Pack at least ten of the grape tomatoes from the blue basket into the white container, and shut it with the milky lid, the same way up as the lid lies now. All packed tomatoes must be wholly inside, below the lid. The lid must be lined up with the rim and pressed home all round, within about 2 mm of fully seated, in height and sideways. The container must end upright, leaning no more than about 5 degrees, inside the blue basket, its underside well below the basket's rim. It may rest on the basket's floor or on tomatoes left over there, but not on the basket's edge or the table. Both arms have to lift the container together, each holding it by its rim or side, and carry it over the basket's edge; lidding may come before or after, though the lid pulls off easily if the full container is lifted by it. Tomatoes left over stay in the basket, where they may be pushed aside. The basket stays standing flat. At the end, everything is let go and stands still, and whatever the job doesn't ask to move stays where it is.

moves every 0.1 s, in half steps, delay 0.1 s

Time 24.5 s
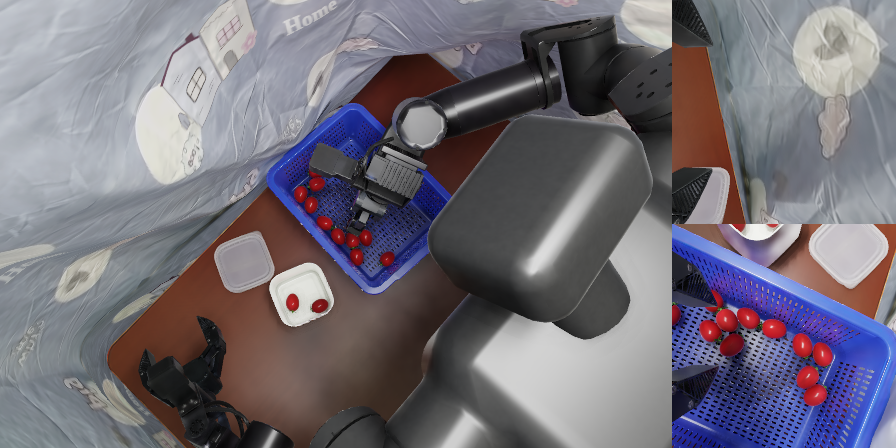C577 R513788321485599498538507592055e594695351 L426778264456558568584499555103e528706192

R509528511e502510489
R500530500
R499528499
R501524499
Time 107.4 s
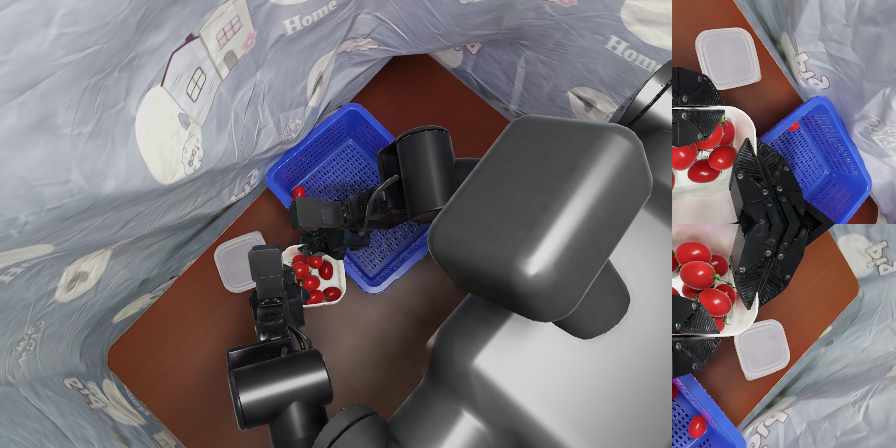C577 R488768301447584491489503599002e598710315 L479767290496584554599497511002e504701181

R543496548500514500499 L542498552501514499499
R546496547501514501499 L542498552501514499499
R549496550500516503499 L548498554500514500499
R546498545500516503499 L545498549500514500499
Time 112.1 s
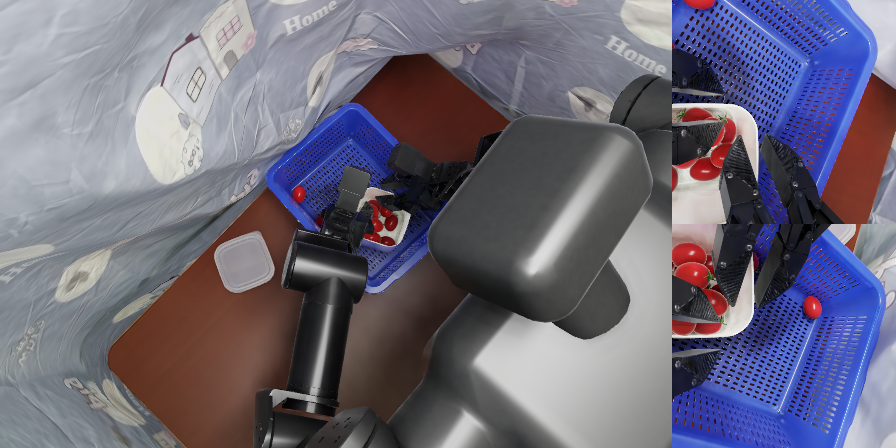C577 R526798335448584516534503594025e630701303 L514798329521584550594497465025e493709221

R524430492 L496422499
R541410499504502496500 L463412493500490500500
R557408497505506491500 L431424478497480500500
R551424498507504493487 L419456470496478502500
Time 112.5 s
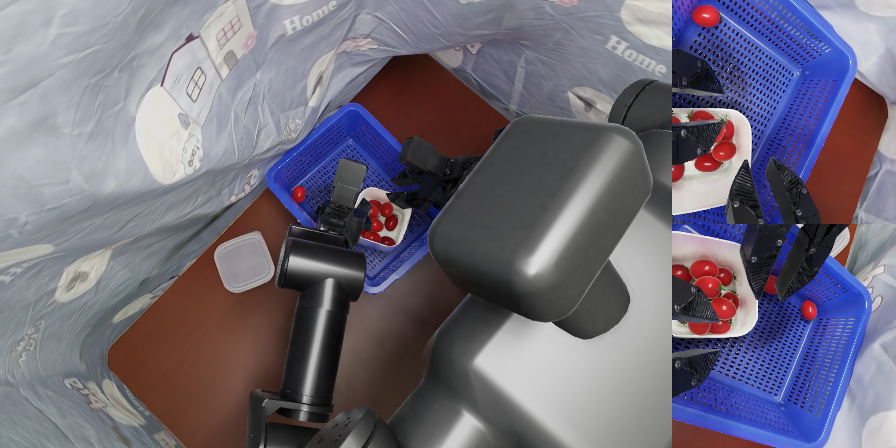C577 R532784334451585517536502593025e637696302 L509785327519585549595496470025e491708218

R542444498505504494487 L428482472497482503500
R542452498503504494490 L433496469496482502500
R527468500 L457498479497488500500
R511488502 L455500481497490500500
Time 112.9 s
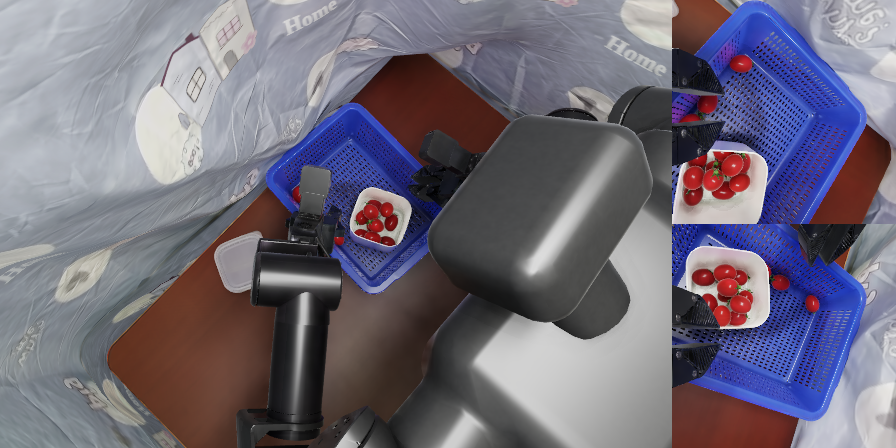C577 R540773333454587521538498593013e643691298 L495781321512586549598496483025e489708212

R503498503 L442502474497486500500
R503500503 L428502469497482503500
L455502478499488501500
L457506479497490500500
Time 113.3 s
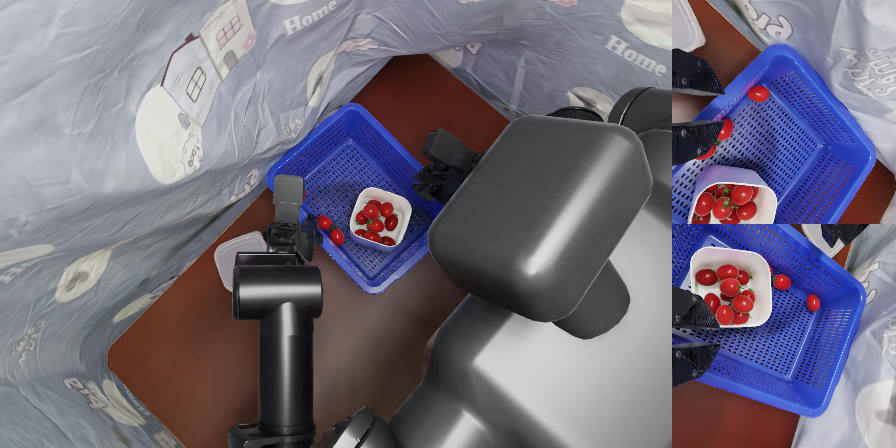C577 R541772333455587521538498592013e644690298 L484781316507587548600497492025e489707209

L444510476497486500500
L431514469499482501500
L455512478499488501500
L458518475497488500500
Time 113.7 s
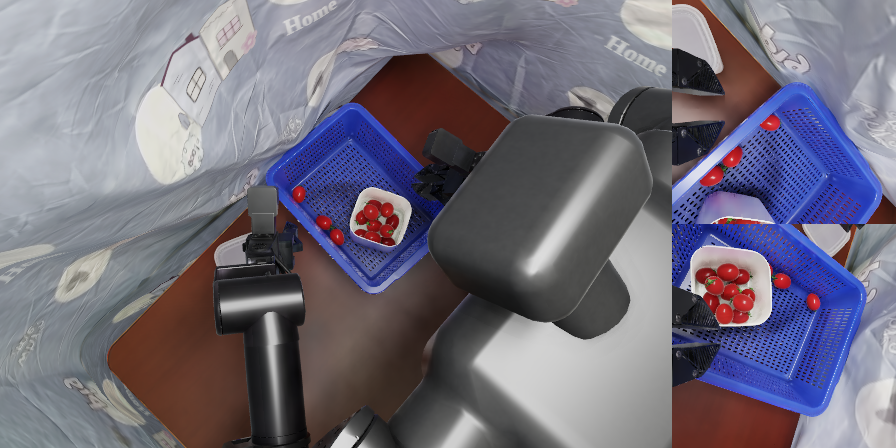C577 R541772333455587521538497592013e644690298 L474783312502588548600497502025e489706206

L446524476497486500500
L436530469499482501500
L459520479499488501500
L462526476497488500500
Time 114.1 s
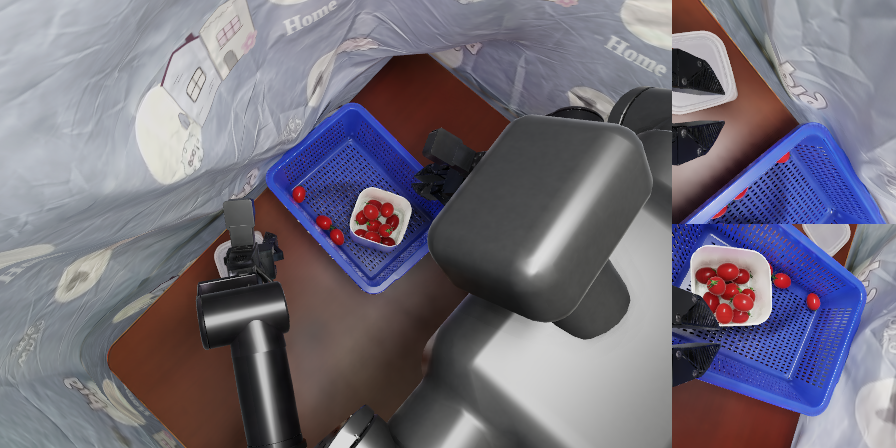C577 R541772333455587521538497592013e644690298 L464787307497588547599498511025e489706205

L451532477499486501500
L442538472499482501500
L465526482500488500500
L465526485500488500500
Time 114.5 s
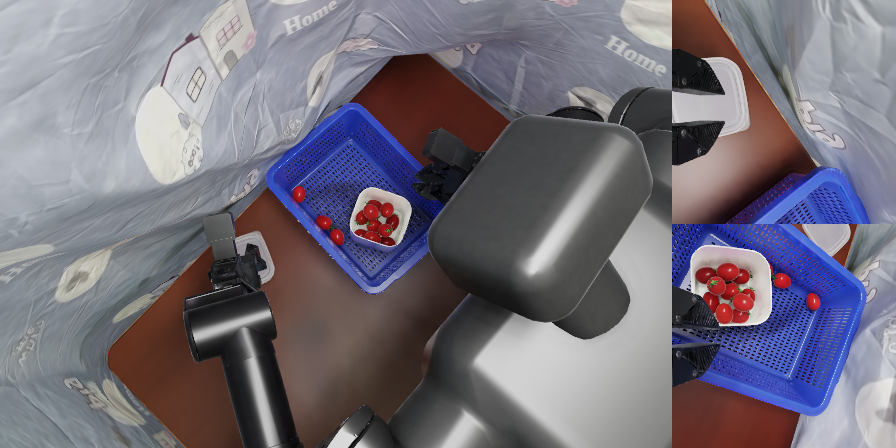C577 R541772333455587521538497592013e644690298 L454794302492589545598499521025e490706204

L457532482501486501500
L452536478500484500500
L465528482500488500500e510506512
L473524494501492501500
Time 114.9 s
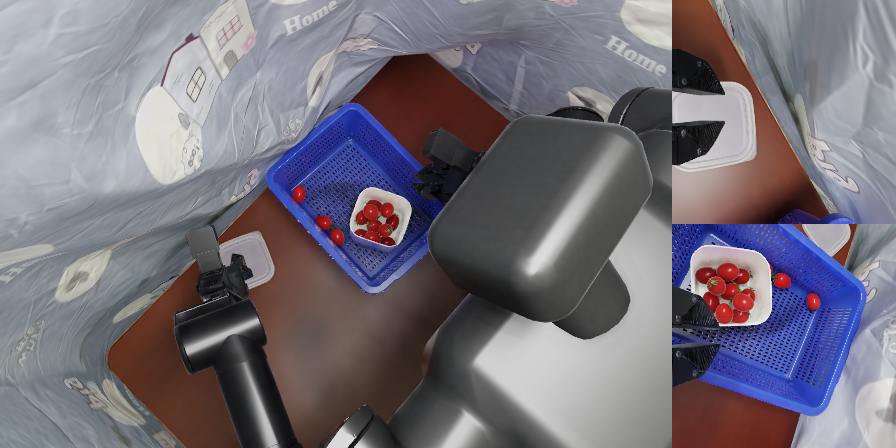C577 R541772333455587521538497592013e644690298 L445800298487589544596500530025e490707205

L484526499501494499500
L487524499500494500500
L483514504
L489512503500496500500
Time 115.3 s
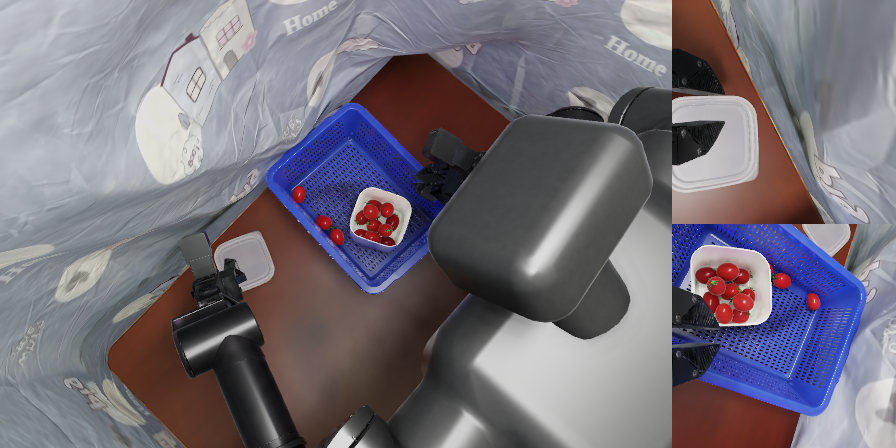C577 R541772333455587521538497592013e644690298 L442805297485589544594500534025e491708207

L490510502
L490508505501496501500
L489508503
L492510503
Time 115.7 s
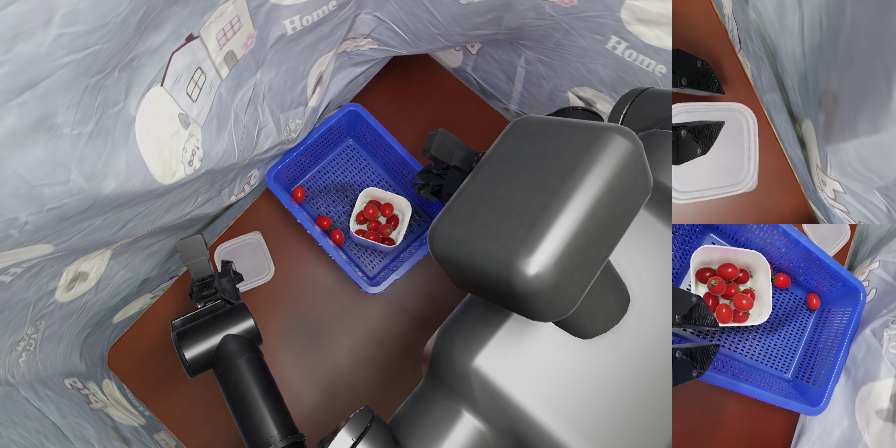C577 R541772333455587521538497592013e644690298 L440807296483589543593500536025e491708209

L492506503501498499500
L497502506
L499498507
L499496507
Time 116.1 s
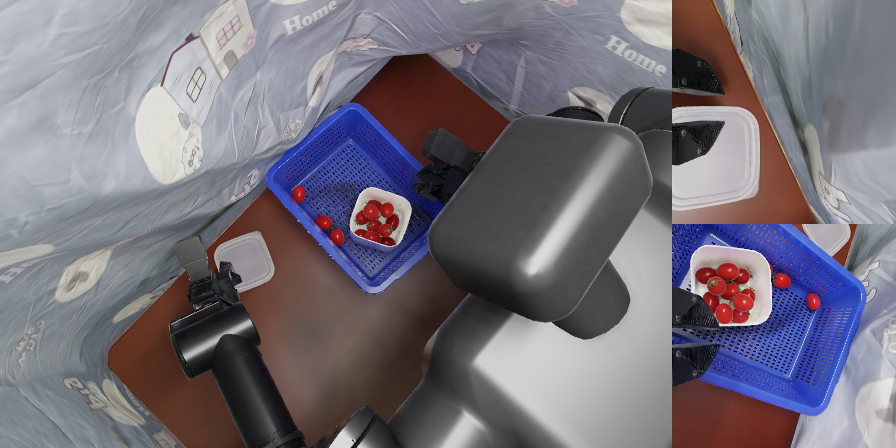C577 R541772333455587521538497592013e644690298 L439809296483589543593500537025e491708210

L499496507
L499496507
L499498504
hold
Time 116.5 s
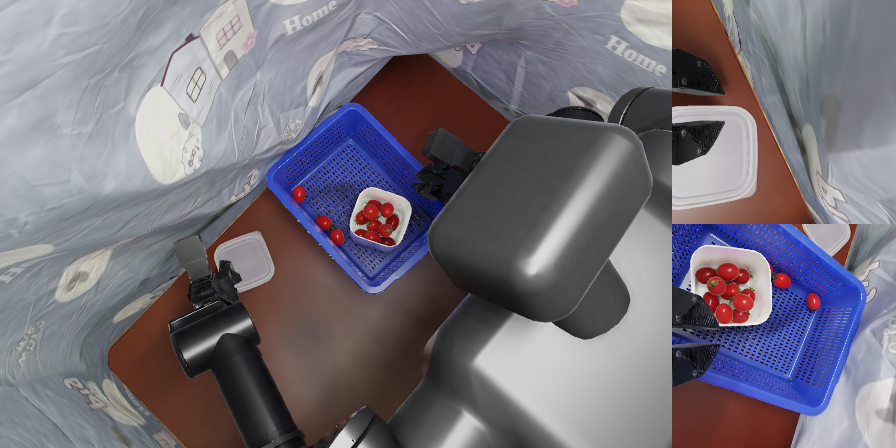C577 R541772333455587521538497592013e644690298 L439809296483589543593499537025e491708210

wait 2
L500506503
L499512504501498501500
L500512503
L500514500
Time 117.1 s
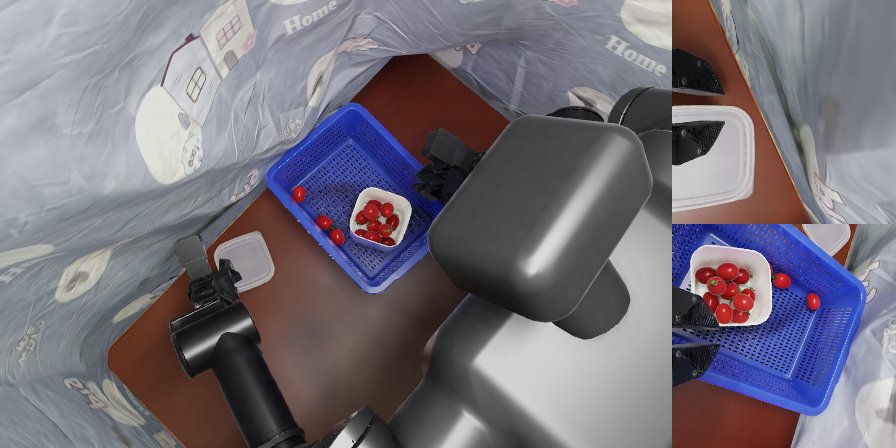C577 R541772333455587521538497592013e644690298 L439810297483588544593499537025e491708211

L499514501
L500512503
L500512503
L499514501499498501500
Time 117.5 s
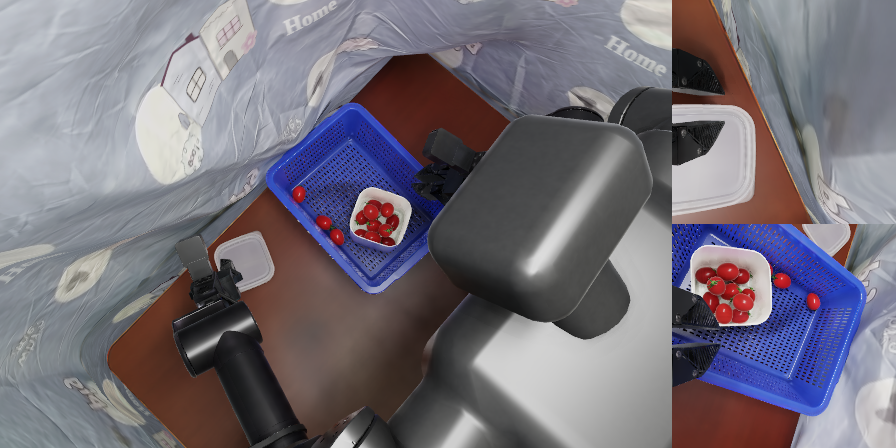C577 R541772333455587521538497592013e644690298 L439812298483588544593499538025e491708213

L499514501
L500514503
L499514501
L500512500
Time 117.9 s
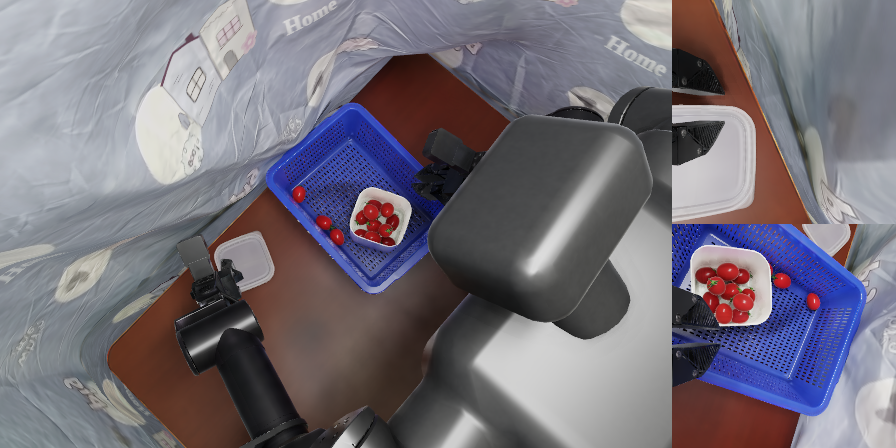C577 R541772333455587521538497592013e644690298 L438815298482588544592500539025e491708215

L500510500
L500506500
L501506499e487496499
L500506500e487496499
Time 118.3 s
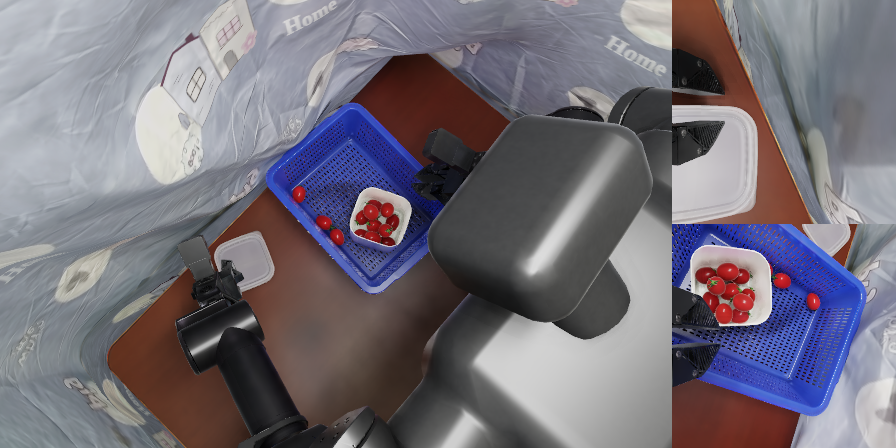C577 R541772333455587521538497592013e644690298 L439817298482588544592499539025e491708216

L494506492
L496504496
L497506494
L500500500
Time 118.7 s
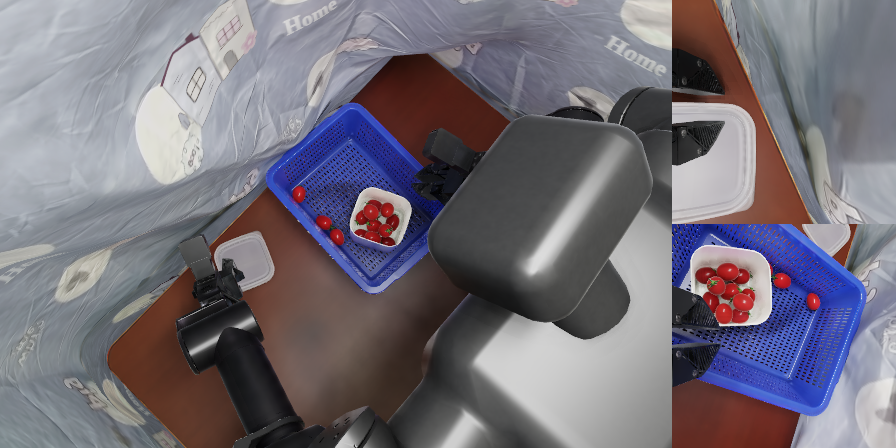C577 R541772333455587521538497592013e644690298 L438817299482588544592500539025e490708216

L500500500500500500500
hold
hold
hold
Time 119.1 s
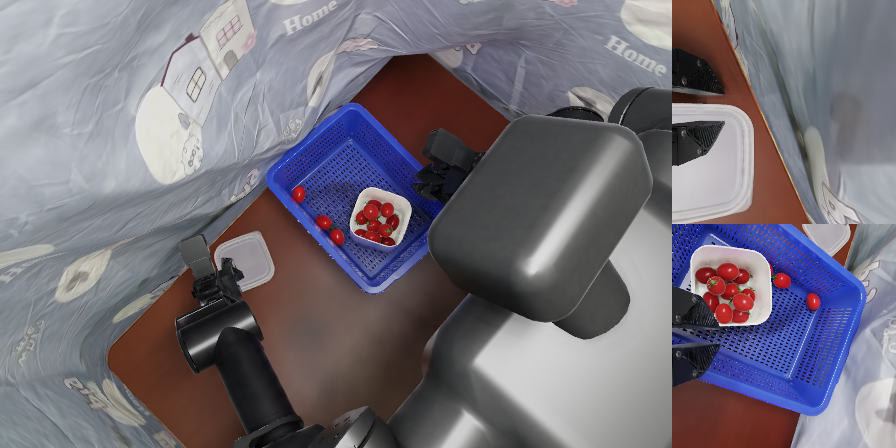C577 R541772333455587521538497592013e644690298 L438817299482588544592500539025e490708216

hold
L500500497500500500475
L500500497500500500475
L500500497500500500484
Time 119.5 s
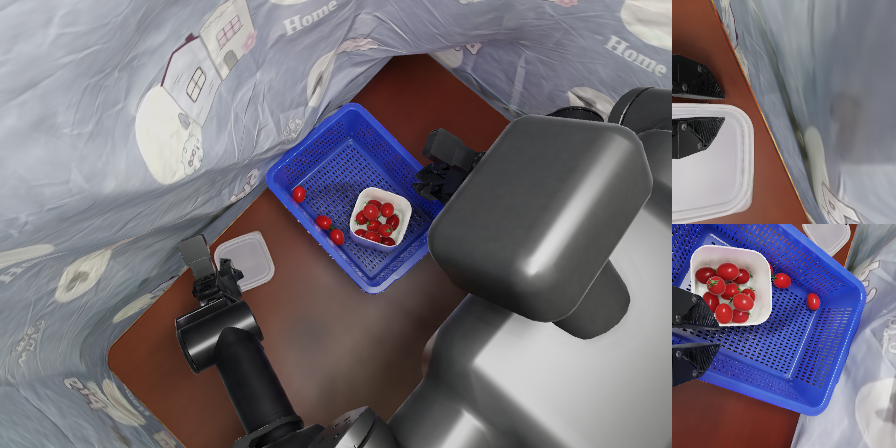C577 R541772333455587521538497592013e644690298 L438817299482588545592500539012e490708216

L500502497500500500494
L500500497500500500494
L500500497500500500494
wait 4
L506470503499504499494
L513440506497506500494
L513406515500516503494
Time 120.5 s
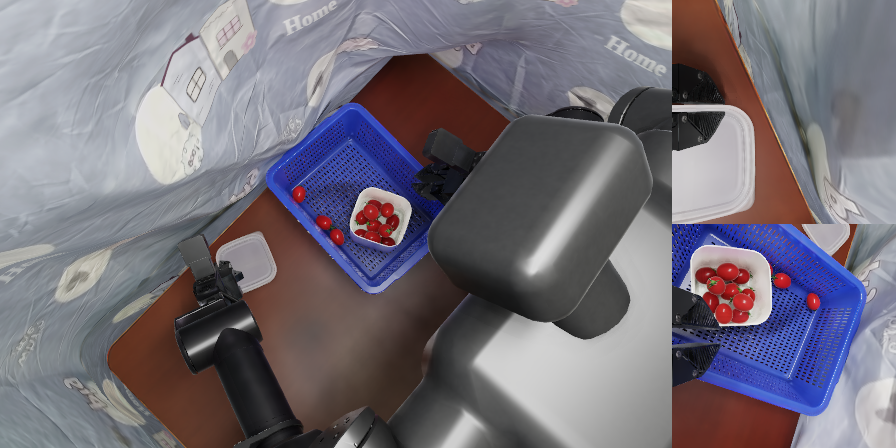C577 R541772333455587521538497592013e644690298 L439814299483588543593499537007e489708214

L520390513499522501494
L526386513499524501494
L535388521500526503494
L559410530500526503494
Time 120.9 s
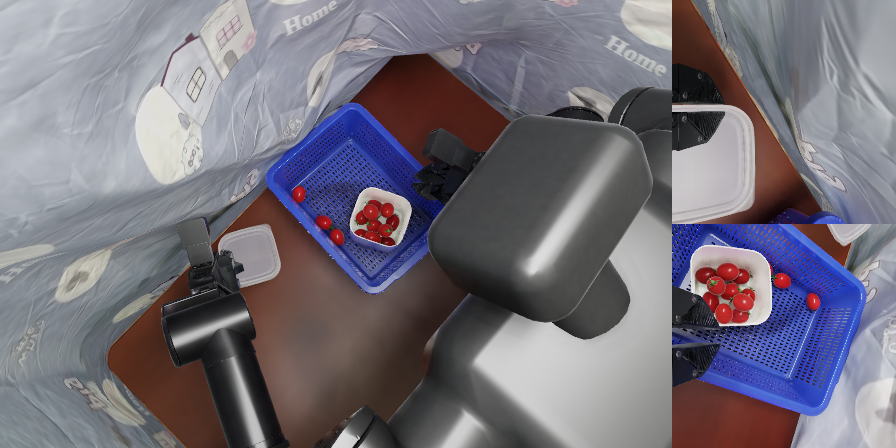C577 R541772333455587521538497592013e644690298 L445793301490589544597500523007e486705206

L578426542500526503494
L581458542500522500494
L570478539501518501494
L568490535501516501494
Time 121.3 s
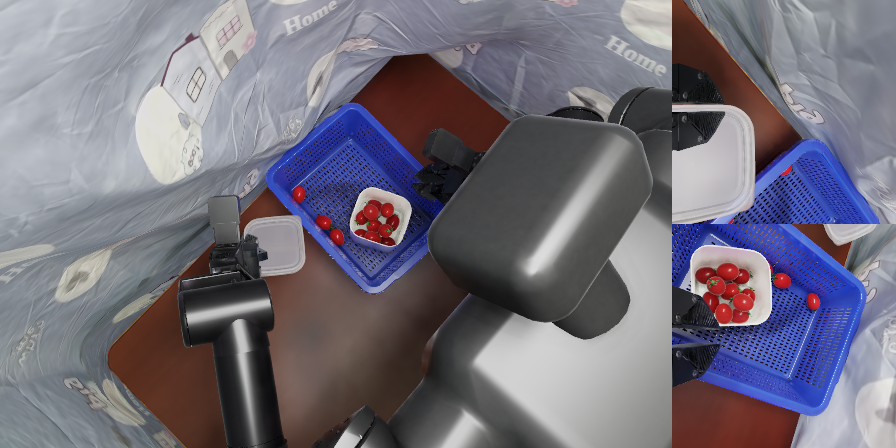C577 R541772333455587521538497592013e644690298 L459781307496590544600500507007e483704205

L548490527503512500494
L545494528503512500494
L555494531501514501494
L571494538503516500494
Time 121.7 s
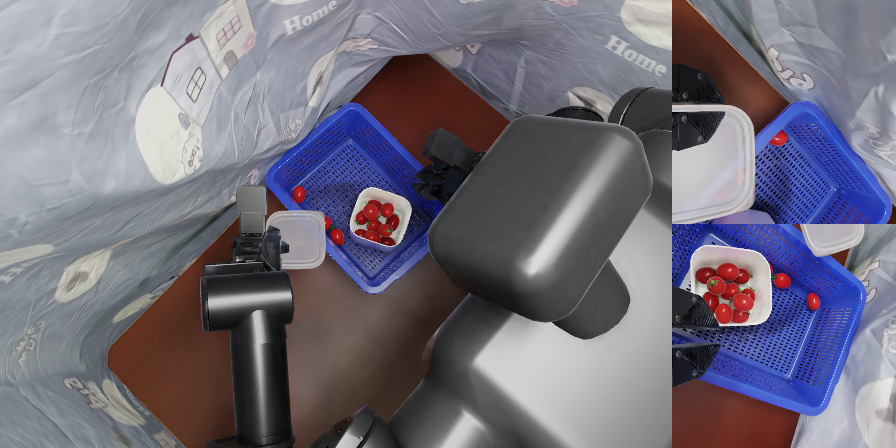C577 R541772333455587521538497592013e644690298 L470781311500590544600500498007e484705207

L547494529503510500494
L545494528501510501494
L555494531501514501494
L573494539503518500494
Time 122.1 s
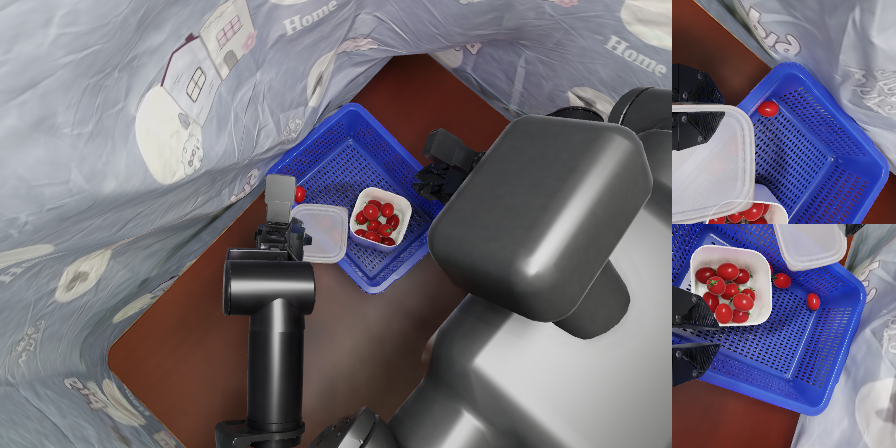C577 R541772333455587521538497592013e644690298 L482781315504590544599500490006e485706211

L547494529503512500494
L548494527503510500494
L557496530504512501494
L574496535504516501494
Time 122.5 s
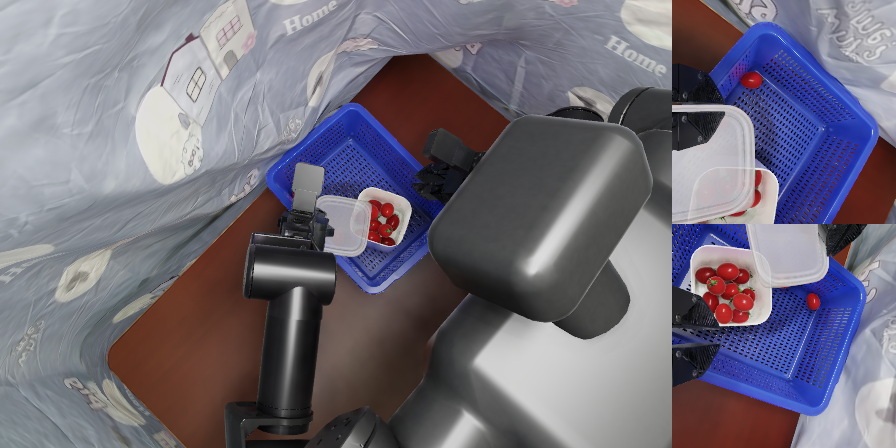C577 R541772333455587521538497592013e644690298 L493781320508589545598500481006e486707215

L547496526501512501494
L544498526503510500494
L547502529503512500494
L554504527503512500494
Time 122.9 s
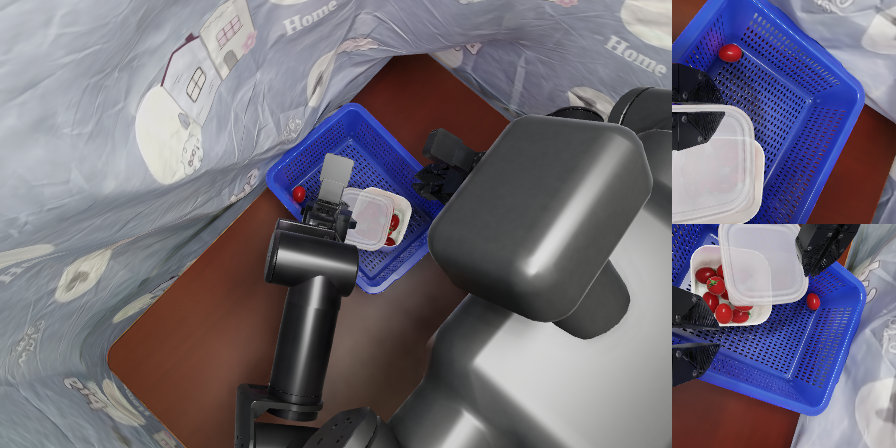C577 R541772333455587521538497592013e644690298 L504781325512589545596501472006e488707219

L542500525504510501494
L531500520503508500494
L519508515
L509512511
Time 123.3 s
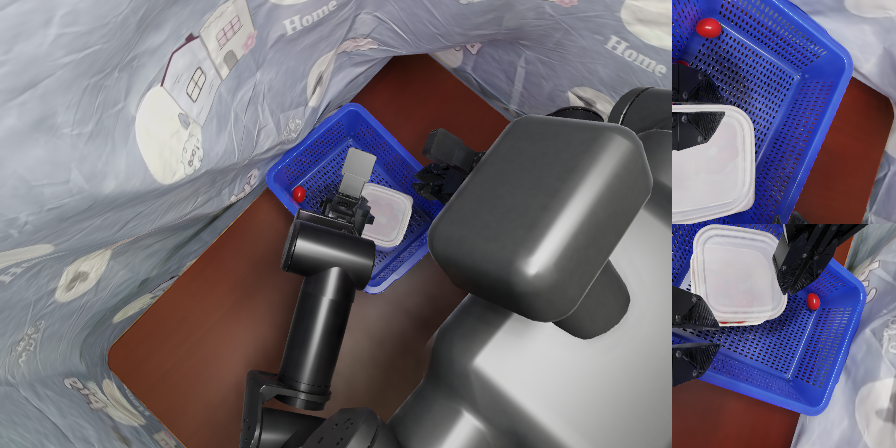C577 R541772333455587521538497592013e644690298 L512783328516588545594501466006e489708223

L509514508501502501494
L507512507
L507512507
L506510508501502501494
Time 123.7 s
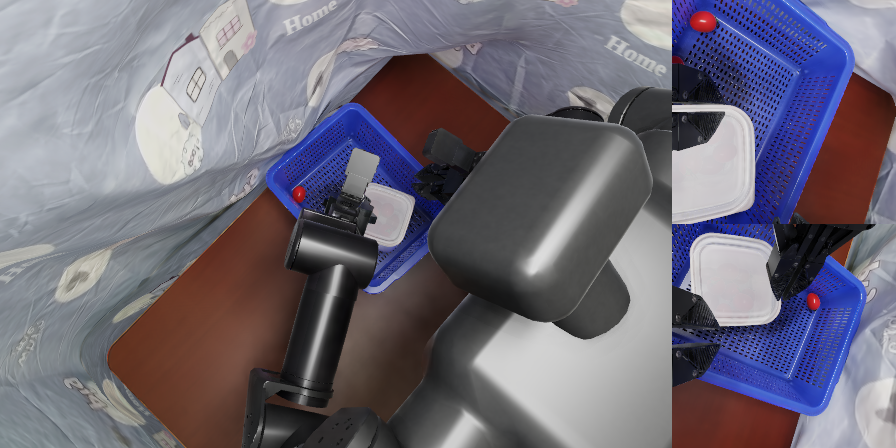C577 R541772333455587521538497592013e644690298 L513786329516588545594501465006e490708224

L507512507
L506506505
L503500506
L502498507
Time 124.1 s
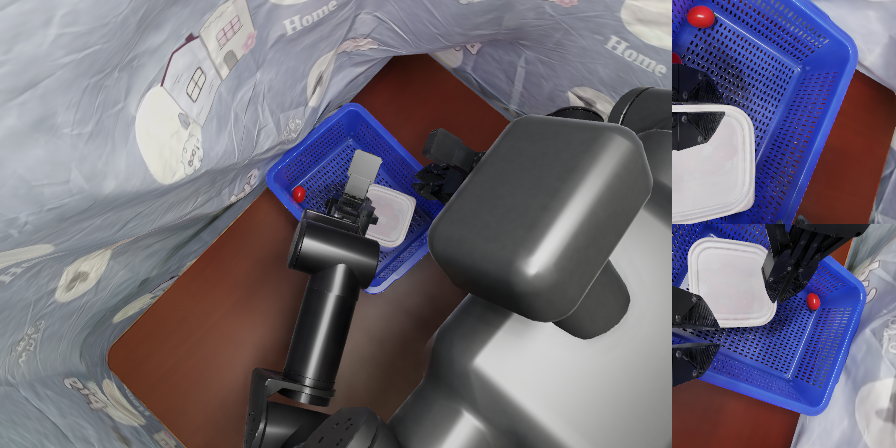C577 R541772333455587521538497592013e644690298 L514788329516588545593501464006e491708224

L503498506
L502496504
L502496504
hold
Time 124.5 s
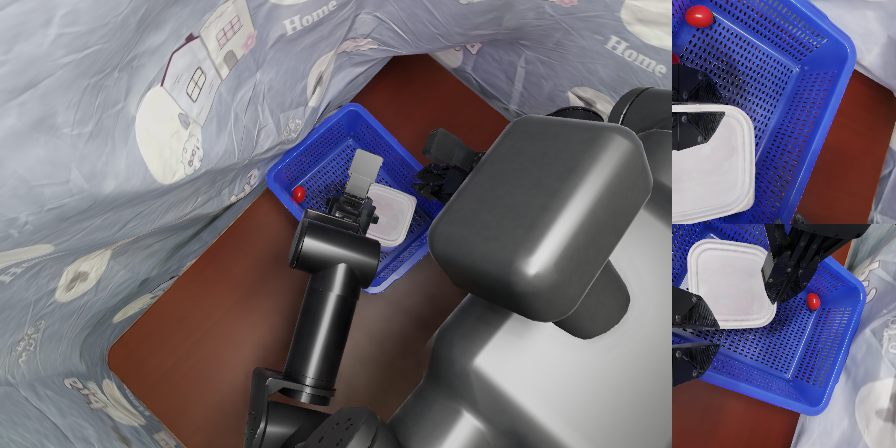C577 R541772333455587521538497592013e644690298 L514788329516588545593502464006e491708224

hold
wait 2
L497504500
L496510499
L496512499
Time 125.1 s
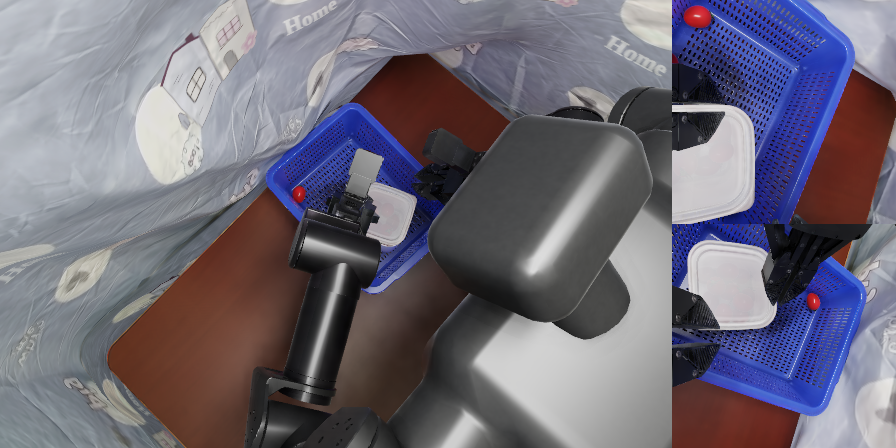C577 R541772333455587521538497592013e644690298 L514788330516588546593502464007e491708225

L497512497
L500510497
L500510497
L501510499
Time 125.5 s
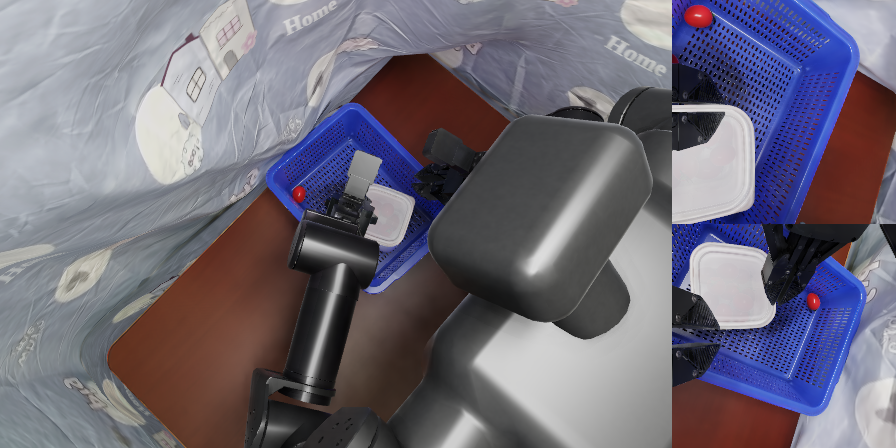C577 R541772333455587521538497592013e644690298 L513790330516588546593502464007e491708225

L501510499
L501510496
L501512496
L501510496
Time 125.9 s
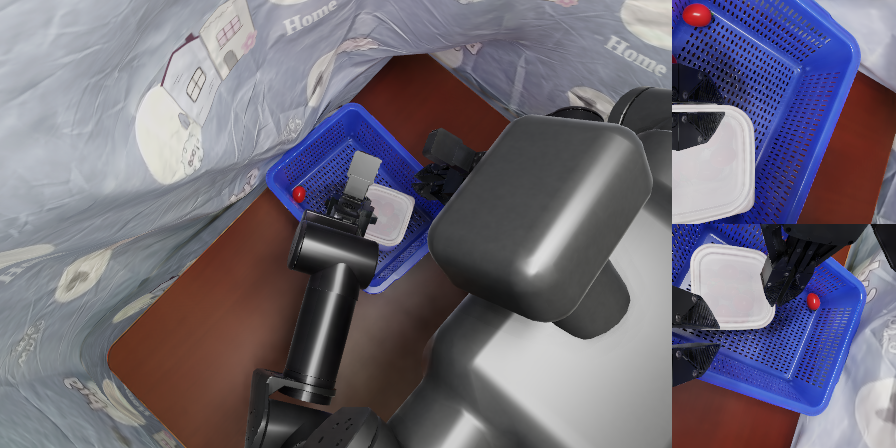C577 R541772333455587521538497592013e644690298 L513791330516587546593502464007e491708225

L501508493
L500506494
L500504494
L500504494
L500504494
L500504494
L500504497
L500504497
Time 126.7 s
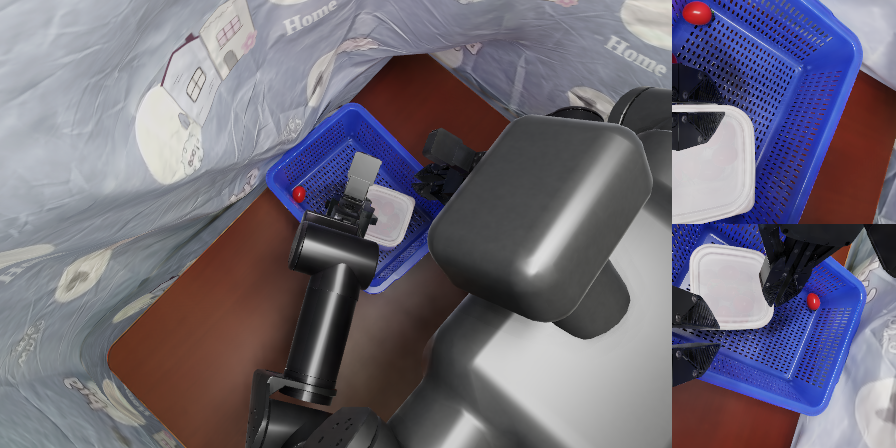C577 R541772333455587521538497592013e644690298 L514792330516588546593502464007e491709225

hold
hold
L500496503
hold
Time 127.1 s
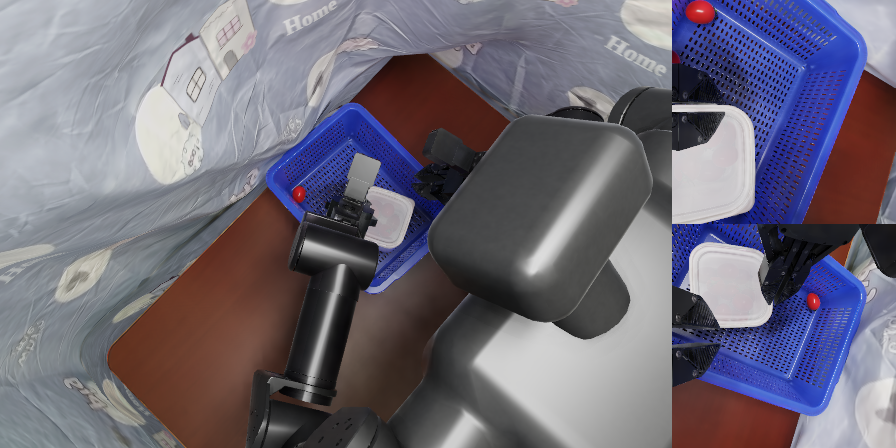C577 R541772333455587521538497592013e644690298 L513792329516588545593502464007e491709225

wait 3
L500498503501500499514
L499500501500500497514
L499500499499500499511
L496502499
hold
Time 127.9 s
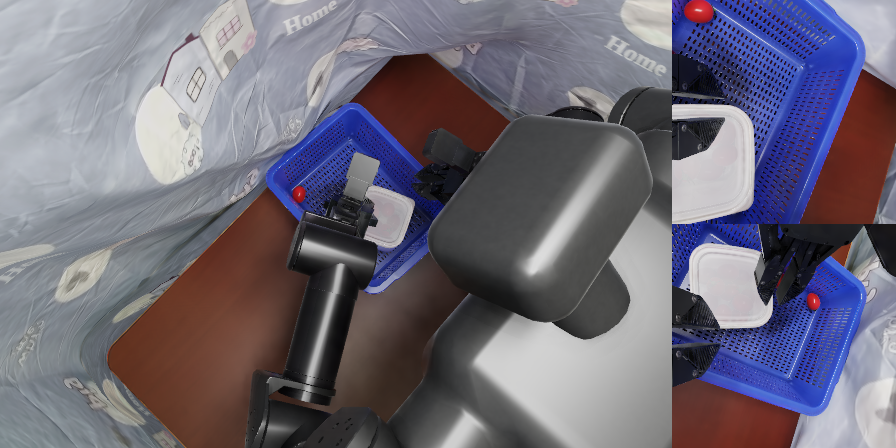C577 R541772333455587521538497592013e644690298 L514792329517588545593501464018e491708225

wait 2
L508474497
L517448494
L535460488503500500487
L543488482501500499487
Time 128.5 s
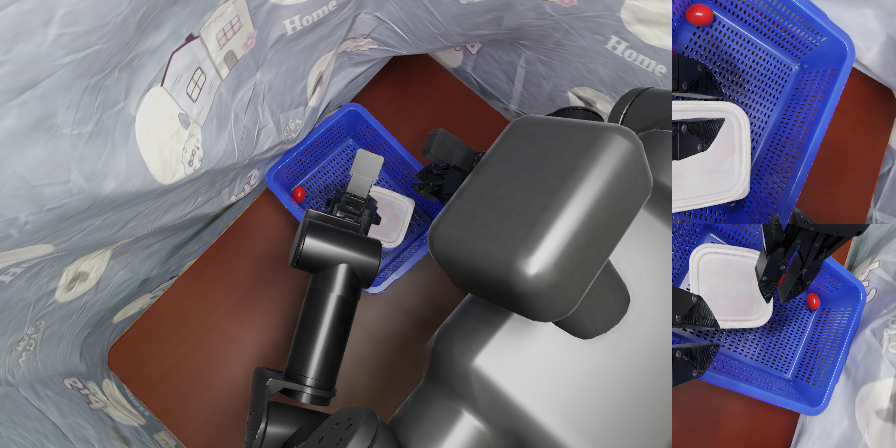C577 R541772333455587521538497592013e644690298 L515786329516588546593502464017e491709224

L545504474499500499491
L536500481
L529498489
L520506493499500499496
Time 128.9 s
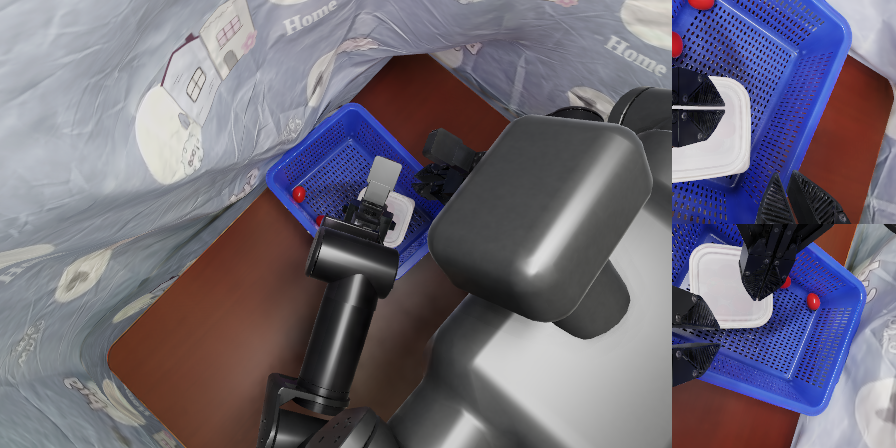C577 R541772333455587521538497592013e644690298 L522785326516587546594502465002e495710221

L515512495
L514516494
L514514494
L514514494
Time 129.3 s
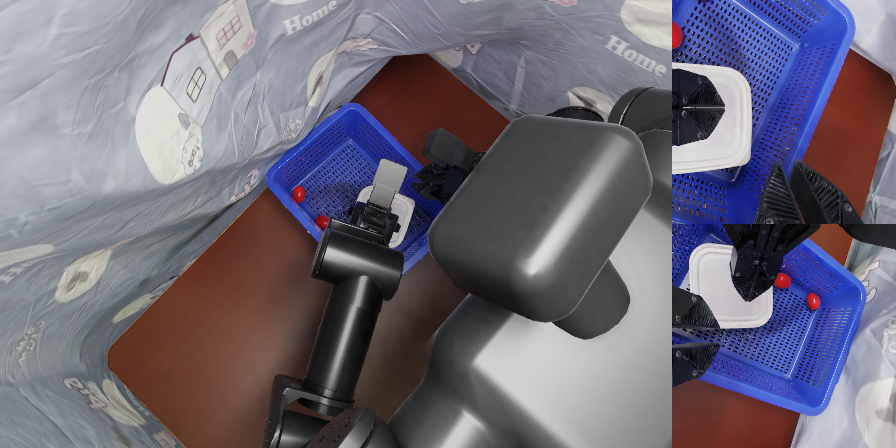C577 R541772333455587521538497592013e644690298 L524787325516588546594502465000e496710221

L515512495
L513510495e496498499
L508506497e493498502
hold
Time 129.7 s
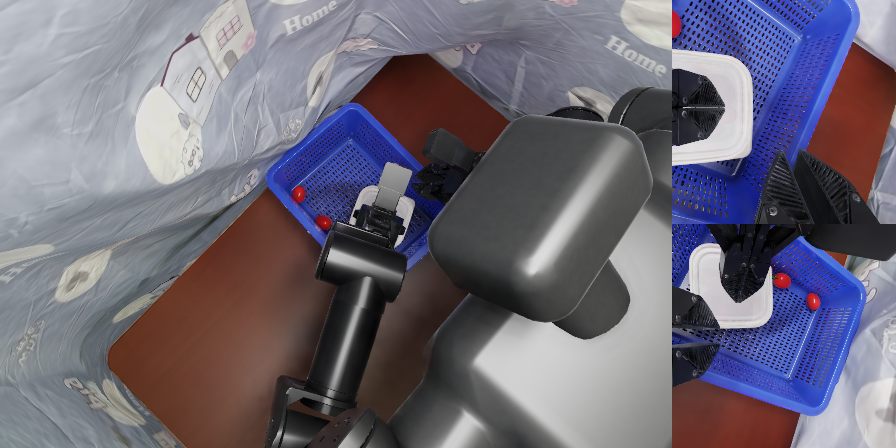C577 R541772333455587521538497592013e644690298 L527789324516588545594501465000e497710221

L497502497
hold
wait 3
L500502494
L499502489
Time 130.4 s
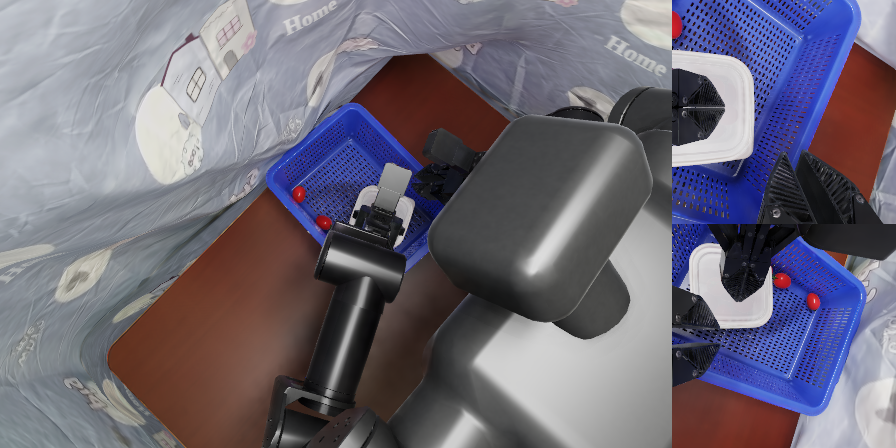C577 R541772333455587521538497592013e644690298 L526789324516588545594501465000e496710221

L501502487
L502502486
L502502486
L504504487
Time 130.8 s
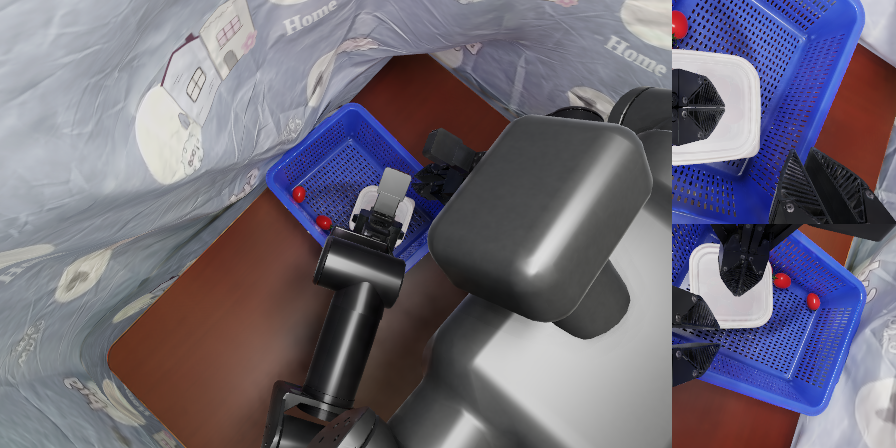C577 R541772333455587521538497592013e644690298 L526789322516588545594501465000e496710219

L504504487
L502502486
L501502487
L501508490
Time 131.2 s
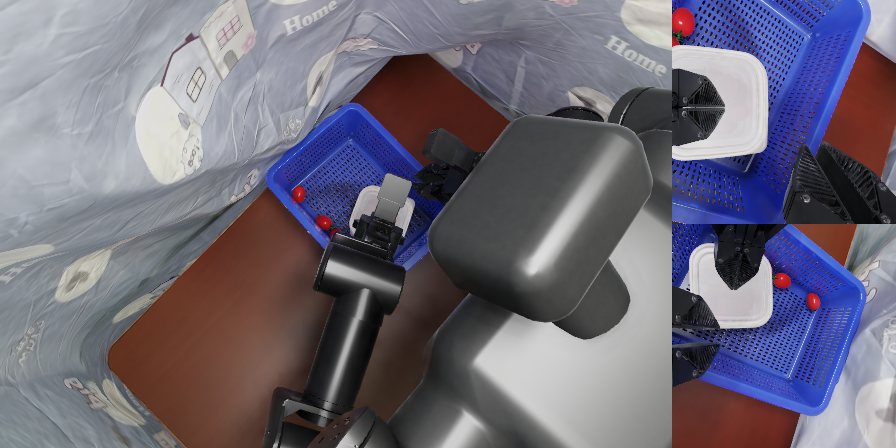C577 R541772333455587521538497592013e644690298 L526790319516588545594501465000e495710216

L501512490
L500510492
L500508494
L501506499
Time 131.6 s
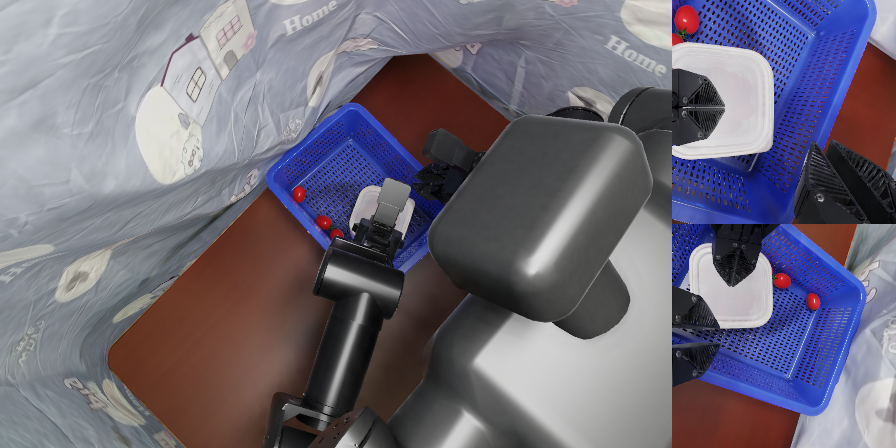C577 R541772333455587521538497592013e644690298 L526791318516588546594501465000e495710215

L503508497
L501506499
L501506499
L503508497
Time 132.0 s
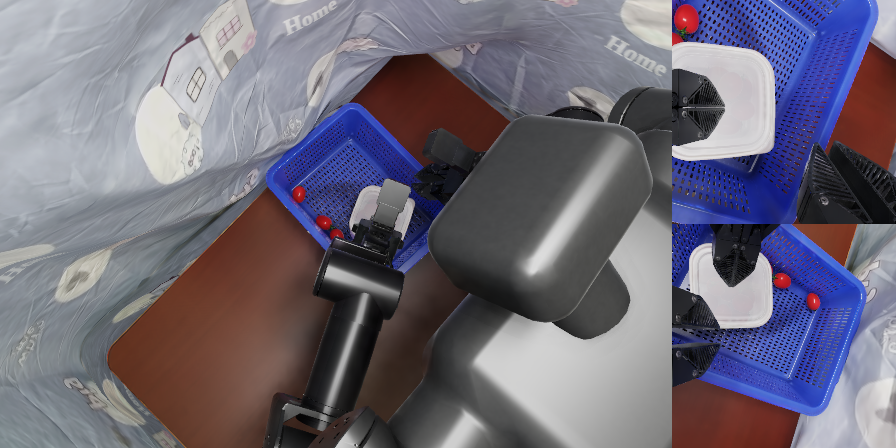C577 R541772333455587521538497592013e644690298 L526792318516587546594501465000e495710215

L503508497
L500500500
L500500500500500500500
hold
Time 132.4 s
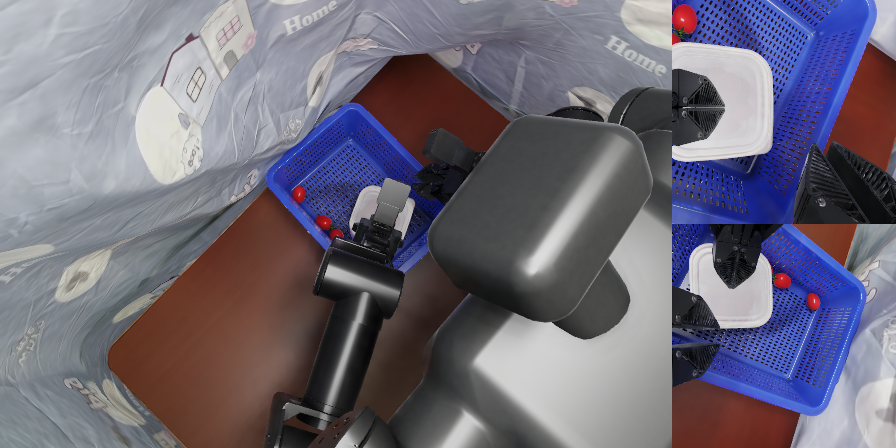C577 R541772333455587521538497592013e644690298 L526792319516587546594501465000e496710215

hold
L500468492
L497432486
L483422463503500500514
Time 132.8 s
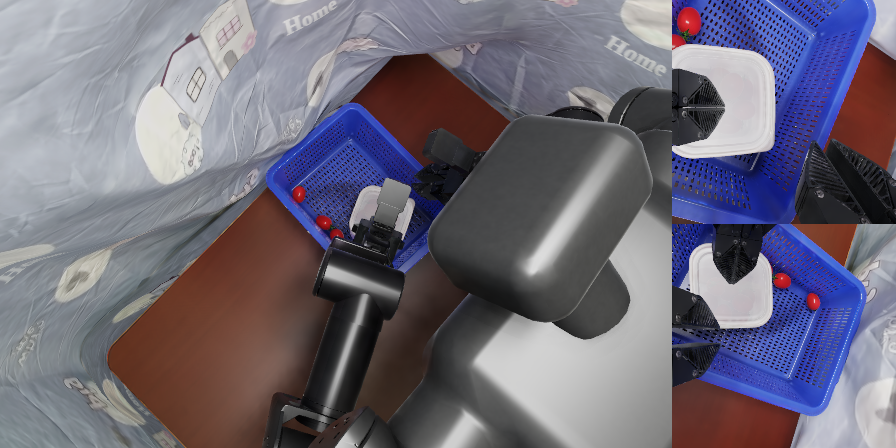C577 R541772333455587521538497592013e644690298 L526788317516588545594501465000e495709213

L470436432503500500510
L469460418500500500521
L475472429499500499515
L482480440497500500510
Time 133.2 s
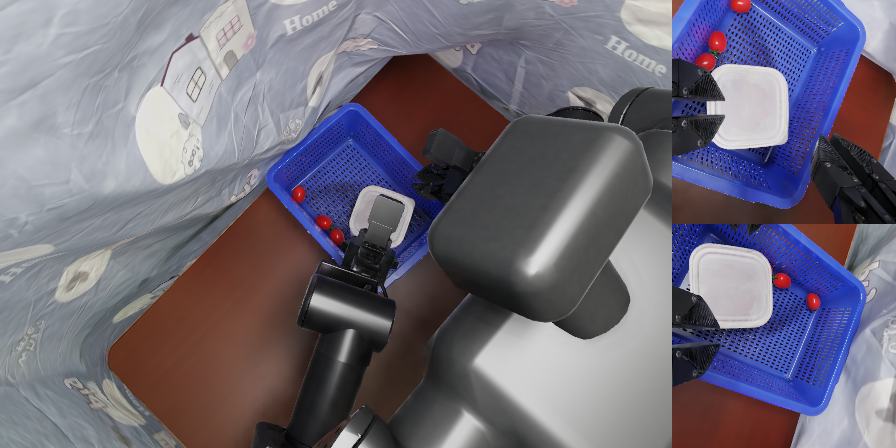C577 R541772333455587521538497592013e644690298 L521776306516587547593502464016e490706202

L484486458
L490488466500500500508
L490488469500500500507
L490490472500500500505
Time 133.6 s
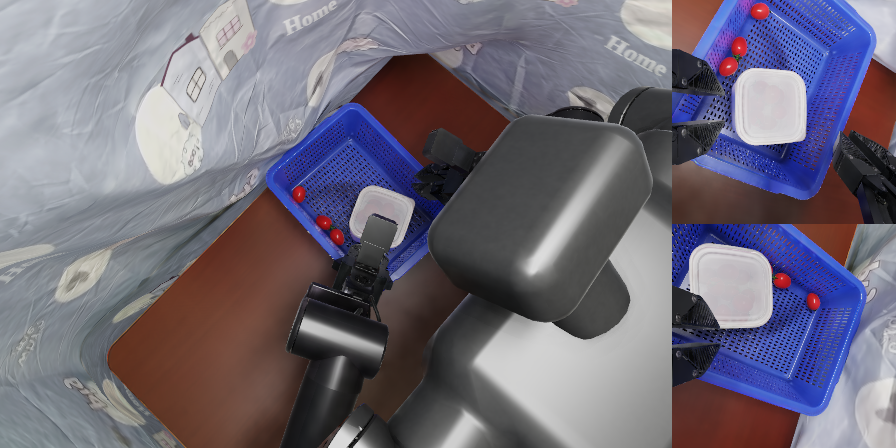C577 R541772333455587521538497592013e644690298 L518773298516587546593502464026e487702194

L493490478
L495492482
L497494486
L495494487
